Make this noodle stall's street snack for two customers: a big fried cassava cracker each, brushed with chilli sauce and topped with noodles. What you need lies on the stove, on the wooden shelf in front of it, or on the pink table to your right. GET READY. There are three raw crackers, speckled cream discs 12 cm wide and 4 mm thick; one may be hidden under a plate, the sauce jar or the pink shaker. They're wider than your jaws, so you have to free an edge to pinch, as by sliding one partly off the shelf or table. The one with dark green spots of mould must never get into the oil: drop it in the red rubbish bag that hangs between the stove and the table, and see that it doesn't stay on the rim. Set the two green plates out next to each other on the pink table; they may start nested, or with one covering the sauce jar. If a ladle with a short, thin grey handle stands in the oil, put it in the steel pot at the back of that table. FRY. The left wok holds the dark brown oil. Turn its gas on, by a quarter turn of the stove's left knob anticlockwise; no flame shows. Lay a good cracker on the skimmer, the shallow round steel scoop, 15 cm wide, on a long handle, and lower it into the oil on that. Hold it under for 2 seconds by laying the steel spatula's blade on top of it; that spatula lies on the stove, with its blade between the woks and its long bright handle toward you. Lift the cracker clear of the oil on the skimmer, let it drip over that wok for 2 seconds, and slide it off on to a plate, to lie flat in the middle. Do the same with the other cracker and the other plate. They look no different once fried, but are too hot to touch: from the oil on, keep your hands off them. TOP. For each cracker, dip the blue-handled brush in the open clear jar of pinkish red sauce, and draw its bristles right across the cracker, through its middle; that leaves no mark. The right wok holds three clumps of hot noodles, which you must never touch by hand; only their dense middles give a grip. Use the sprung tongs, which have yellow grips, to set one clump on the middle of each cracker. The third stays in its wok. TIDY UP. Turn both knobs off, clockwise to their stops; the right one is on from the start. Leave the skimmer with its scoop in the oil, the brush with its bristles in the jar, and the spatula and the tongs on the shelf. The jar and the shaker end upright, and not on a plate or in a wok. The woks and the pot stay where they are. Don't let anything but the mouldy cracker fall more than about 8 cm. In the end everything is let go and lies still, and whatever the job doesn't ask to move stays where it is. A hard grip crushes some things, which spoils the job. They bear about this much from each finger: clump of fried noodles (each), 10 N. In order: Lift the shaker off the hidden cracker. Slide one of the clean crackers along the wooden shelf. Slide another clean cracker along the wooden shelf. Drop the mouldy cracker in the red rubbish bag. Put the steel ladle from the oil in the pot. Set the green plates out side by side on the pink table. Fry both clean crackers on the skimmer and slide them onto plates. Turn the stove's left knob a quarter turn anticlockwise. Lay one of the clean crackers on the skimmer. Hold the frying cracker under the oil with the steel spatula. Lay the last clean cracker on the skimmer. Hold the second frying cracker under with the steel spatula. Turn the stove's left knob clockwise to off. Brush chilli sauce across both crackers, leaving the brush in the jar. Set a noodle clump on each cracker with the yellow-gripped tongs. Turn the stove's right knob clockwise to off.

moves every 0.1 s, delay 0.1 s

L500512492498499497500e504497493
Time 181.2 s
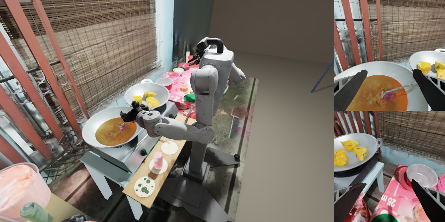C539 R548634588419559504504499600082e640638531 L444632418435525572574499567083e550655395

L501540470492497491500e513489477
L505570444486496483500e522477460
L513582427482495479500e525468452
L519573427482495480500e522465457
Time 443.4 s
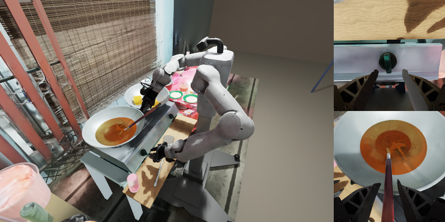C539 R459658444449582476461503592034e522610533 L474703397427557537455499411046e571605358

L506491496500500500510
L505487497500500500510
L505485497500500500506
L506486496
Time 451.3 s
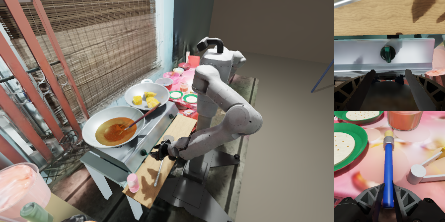C539 R595727609432570520529501596015e642611557 L477696395427558537454499411056e575597358

R501501499500500500487
R501501499500500499487
R501495499
R501489499
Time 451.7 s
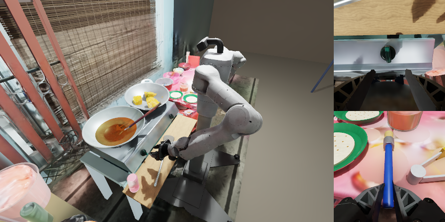C539 R595727609432571520529501596015e642611557 L477696395427558537454499411056e575597358

R499484501
R498484502
R499484502
R499484502
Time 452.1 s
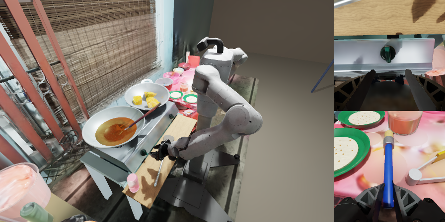C539 R595722609433571520529501596015e643605558 L477696395427558537454499411056e575597358

R498490501
R498496501
R497498502
R497498502
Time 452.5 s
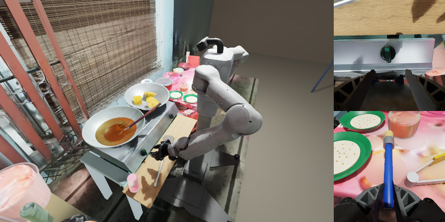C539 R595719609433571520529501596015e644602559 L477696395427558537454499411056e575597358

R497498502
R498498502
R498498502
R499499501
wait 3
R493499500500497500490e498501503
R475497501500486498490e490501512
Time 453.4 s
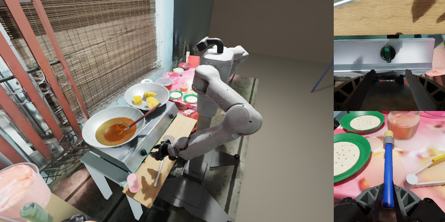C539 R595719609432571520529501596015e643602560 L477696395427558537454499411056e575597358

R454493504500473495490e478501524
R441486512502463492490e466498534
R441478521505458487490e457493538
R448468534509457482490e451486538
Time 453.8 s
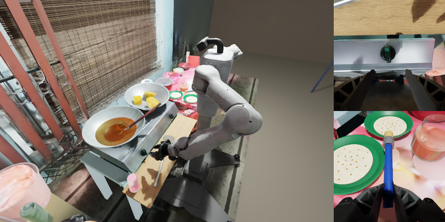C539 R577716609438578491486500599015e633601569 L477696395427558537454499411056e575597358

R455456547513461478490e448478534
R463443559516467476490e449472528
R470436559517474476490e453471520
R477433557518483480490e460470513
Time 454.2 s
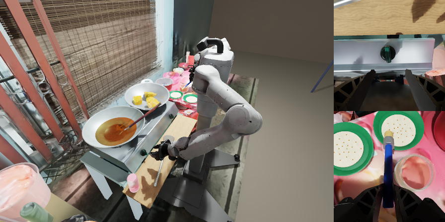C539 R562697627477596482436499577015e613592582 L477696395427558537454499411056e575597358

R483437548516489485490e471473507
R490459529510495491490e482484503
R495483512504499496490e493494501
R501497503
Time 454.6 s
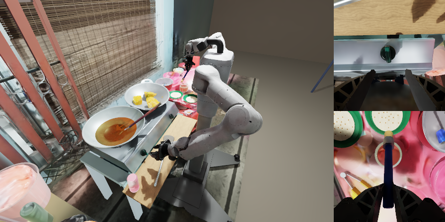C539 R555677643497600499425499566015e602583585 L477696395427558537454499411056e575597358

R502501501
hold
hold
hold
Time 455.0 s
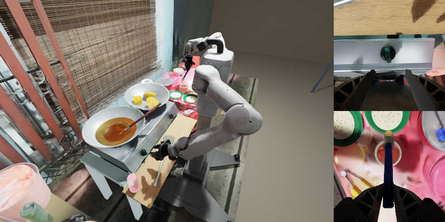C539 R555677643498600499425499566015e601583585 L477696395427558537454499411056e575597358

hold
R500501502503497498490e500498500
R500501506510491492490e496491500
R500498512517485486490e492482499
R499492516521480484490e490477498
R501488517520481486490e492477497
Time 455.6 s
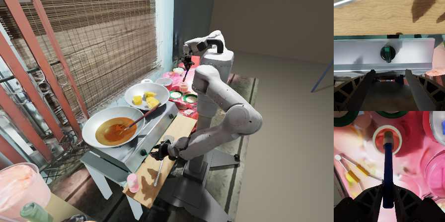C539 R556676648510598518416499554015e599579584 L477696395427558537454499411056e575597358

R501490510513487491490e496484497
R501495503505495496490e499493499
hold
hold
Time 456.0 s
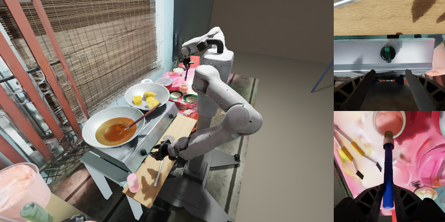C539 R556673652516592535409500541015e598574584 L477696395427558537454499411056e575597358

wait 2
R499505498
R499511496499500500490
R498515494
R498514495499500501490
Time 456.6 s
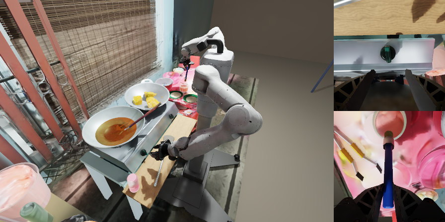C539 R556676651516592535409501541015e597574584 L477696395427558537454499411056e575597358

R498510496
R498511495
R498514495
R498515494
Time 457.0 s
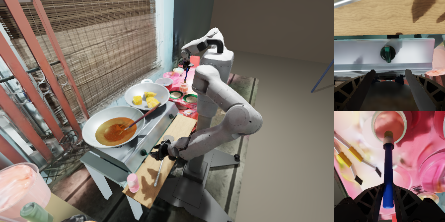C539 R555681649516593535409500541015e596575584 L477696395427558537454499411056e575597358

R497514494
R497510495
R498511495
R497513495
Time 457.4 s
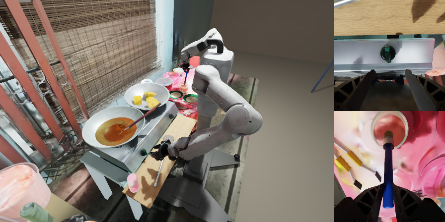C539 R554685648516593535409500541015e593577585 L477696395427558537454499411056e575597358

R498515494
R498514495
R499510496
R498510496
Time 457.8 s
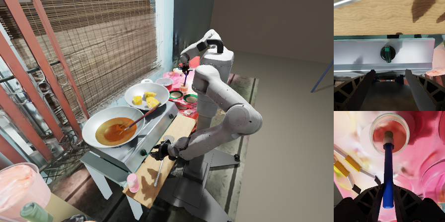C539 R553691646516593534409500541015e591578585 L477696395427558537454499411056e575597358

R497512495
R497514495
R498514495
R499509497
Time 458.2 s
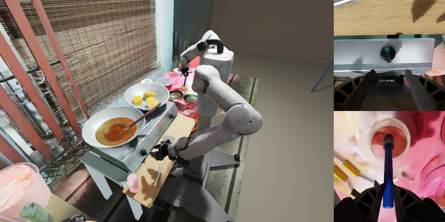C539 R552695644515593534409500541015e588580585 L477696395427558537454499411056e575597358

R500503499
hold
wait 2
R500494502
R501489504
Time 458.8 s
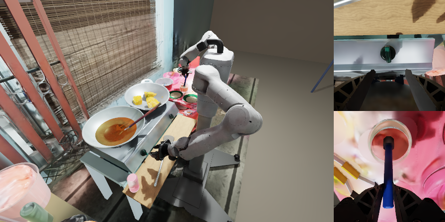C539 R552696643516593534409500541015e588580586 L477696395427558537454499411056e575597358

R503487505
R504487505
R503488504
R503489504
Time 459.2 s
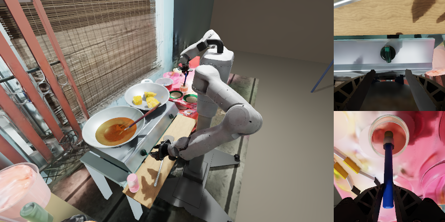C539 R553691645516593534409500541015e590579585 L477696395427558537454499411056e575597358

R503488504
R504487505
R503487505
R504487504
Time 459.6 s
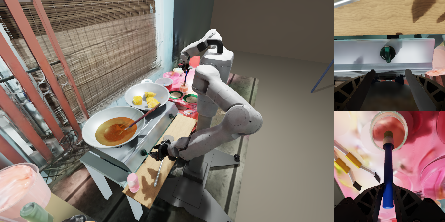C539 R554686647515593534409500541015e593577585 L477696395427558537454499411056e575597358

R504487505
R503488504
R503488505
R504488505
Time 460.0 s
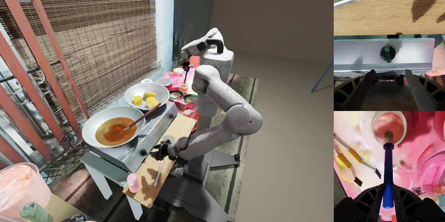C539 R554681649515593534409500541015e595576584 L477696395427558537454499411056e575597358

R504487505
R504487505
R503488505
R502494503
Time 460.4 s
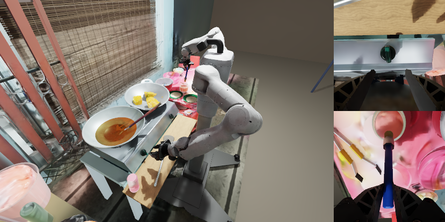C539 R555675651515593534409500541015e597574584 L477696395427558537454499411056e575597358

R502499501
R502501500
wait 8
R484504490497489501490e497497500
R455511465493471502490e491491499
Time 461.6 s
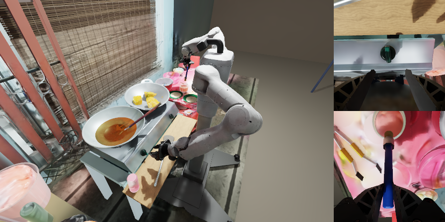C539 R555675651514593534408500538015e597574584 L477696395427558537454499411056e575597358

R449512454492468502490e489489499
R473507472495483501490e493494499
R494502493498496500490
hold
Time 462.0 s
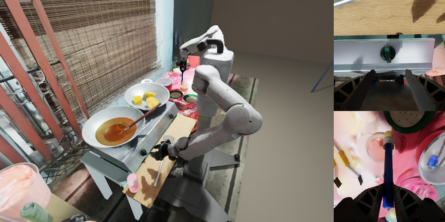C539 R542678639503596528400500508015e595571583 L477696395427558537454499411056e575597358

R498499500
R497498500
R497498500
R498499500
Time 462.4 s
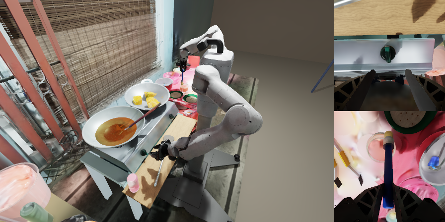C539 R542678639503596528400501508015e595571583 L477696395427558537454499411056e575597358

hold
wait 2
R493506493500497500490e499504501
R479519477499489500490e496513504
R469528464498484500490e495520505
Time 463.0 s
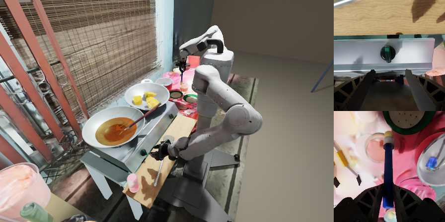C539 R539680637501596529400500504015e594572584 L477696395427558537454499411056e575597358

R475524467498487500490e496518504
R489512483499494500490e499509502
R498504495
hold
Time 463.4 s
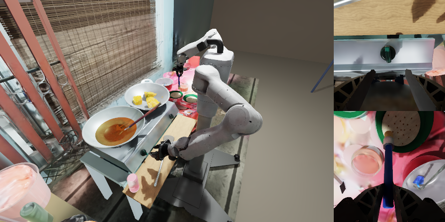C539 R531687627498596527401500490015e593577585 L477696395427558537454499411056e575597358

hold
hold
R502506501
R503512502
R504515503
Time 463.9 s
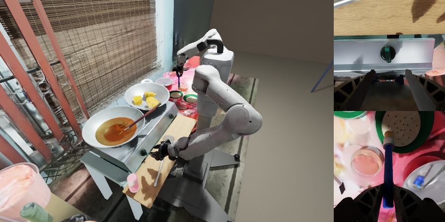C539 R531688627497596527401500490015e592578585 L477696395427558537454499411056e575597358

R504514503
R504514503499501500490
R503514503
R502515502
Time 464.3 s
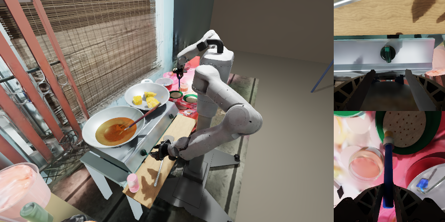C539 R533694628497596526400500490015e590580585 L477696395427558537454499411056e575597358

R502512501
R502512500
R500513500
R496511497
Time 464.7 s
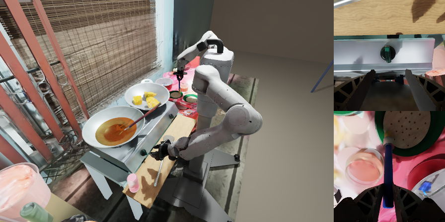C539 R533699629497597526400500490015e587581586 L477696395427558537454499411056e575597358

R491507495
R492504495
R492502494
R490501493
